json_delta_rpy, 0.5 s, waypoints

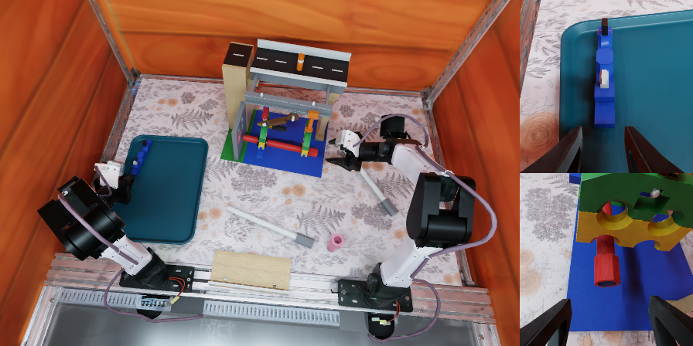R 393 -171 121, 26 82 -51, 96 -15 25, 56. L 289 461 43, 86 -13 -50, -15 -99 0, 32. Camera -135 19 940, 47 2 -88, 8 -100 2

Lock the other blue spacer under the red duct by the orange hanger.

{"right": {"position": {"x": 0.1, "y": -0.2, "z": -0.7}, "rotation": {"roll": -0.1, "pitch": 0.1, "yaw": 0.0}, "grip": 0.62}, "left": {"position": {"x": -0.3, "y": -0.7, "z": -1.1}, "rotation": {"roll": 0.0, "pitch": 0.2, "yaw": 0.2}}}
